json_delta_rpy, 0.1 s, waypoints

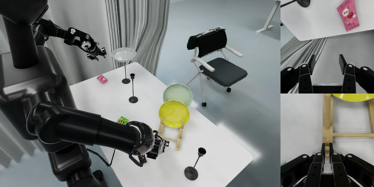R 422 -210 36, 47 40 -79, 64 -76 -1, 10. L 426 507 204, 46 32 -83, -86 40 -32, 54. Camera 41 -600 901, 41 61 -68, 83 -56 0

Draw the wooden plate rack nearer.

{"right": {"position": {"x": -10.1, "y": -38.4, "z": -1.1}, "rotation": {"roll": -0.2, "pitch": 0.0, "yaw": 2.2}, "grip": 0.00}, "left": {"position": {"x": -9.0, "y": -2.9, "z": -51.1}, "rotation": {"roll": 1.1, "pitch": 2.3, "yaw": 8.3}, "grip": 0.75}}
